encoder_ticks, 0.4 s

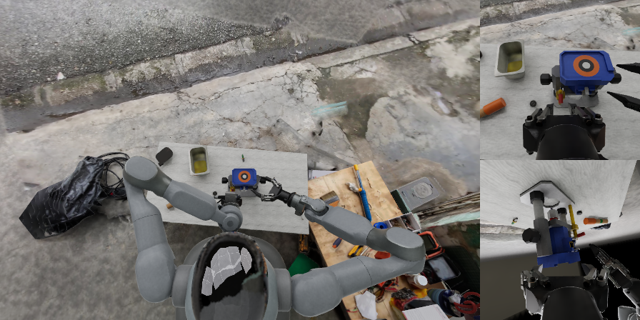R joints 35 23 -109 111 -103 -28 16, 427 -70 422, 41 88 -24, -88 45 15, 84. L joints -35 -65 83 -131 -141 -28 -84, 370 42 392, 53 4 -85, 8 -100 0, 31. Camera 61 -6 1553, 39 2 -92, 8 -100 1
2446,2309,813,3306,878,1724,2234,84,1652,1313,2998,562,439,1729,1089,31

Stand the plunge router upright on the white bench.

2334,2425,911,3094,992,1587,2497,90,1599,1290,3042,563,391,1698,1134,30
